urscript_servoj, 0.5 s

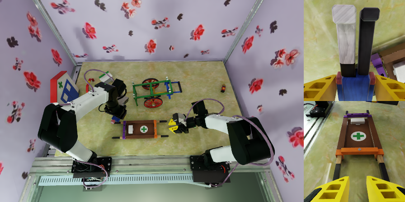R joints 14 83 24 -10 -63 -66, 184 -113 67, -2 90 -43, 100 3 0, 22. L joints -27 94 65 -62 0 -1, 252 185 81, -2 0 -100, -42 -91 1, 44. Camera -106 -5 847, 50 -1 -86, -1 -100 0
servoj([0.2464, 1.4413, 0.4201, -0.1666, -1.0913, -1.1495]) # right
rq_move(196) # right
servoj([-0.4659, 1.6407, 1.1361, -1.0778, 0.0025, -0.0115]) # left
rq_move(134) # left

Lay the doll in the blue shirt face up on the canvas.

rq_move(194) # right
servoj([-0.6428, 1.5751, 1.1168, -1.0968, -0.0046, 0.2760]) # left
rq_move(255) # left
